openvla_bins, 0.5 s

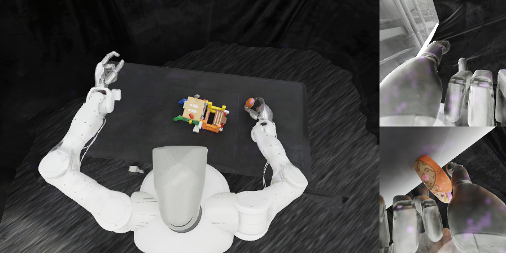R 346 -124 1342, -46 -38 80, -79 59 -17, 57, tips -52 -64 201, -50 -133 202, -24 -78 98, -3 -82 92, 18 -87 80. L -308 -298 1042, 79 -61 3, -56 -71 42, 32, tips -46 73 197, -45 113 197, -25 75 101, -5 78 96, 15 80 86. Camera 1288, -1 -30 -96

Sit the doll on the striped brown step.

128 126 127 128 128 129 0 133 118 126 132 138 127 128 128 128 128 128 128 128 128 128 128 128 128 128 128 128 91 128 128 128 128 128 128 128 128 128 128 128 128 128 128 128
